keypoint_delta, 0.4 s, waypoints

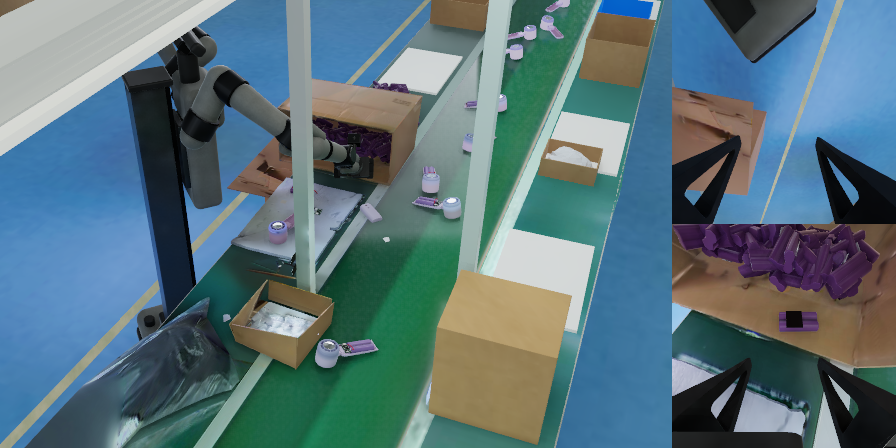R 62 1399 2249, 5 69 73, 100 -1 -5, 83. L -527 1441 2543, 0 100 1, -98 0 19, 89. Base. Camera 1449, 0 58 81, 100 0 0

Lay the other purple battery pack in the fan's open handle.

R528509556492503495501502499 L500500500500500500500500500 B500500499
